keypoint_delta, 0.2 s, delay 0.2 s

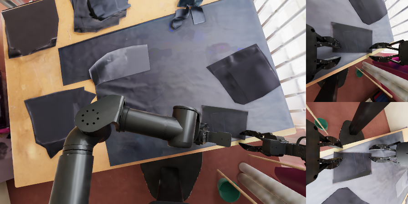R 342 790 -91, -50 86 7, 14 0 99, 36. L 168 791 -65, 40 91 -6, -14 0 -99, 36. Camera 815, -11 99 11, 99 11 0

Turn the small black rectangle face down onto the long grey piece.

R501502500501500505500500496 L500503500501500505500500496
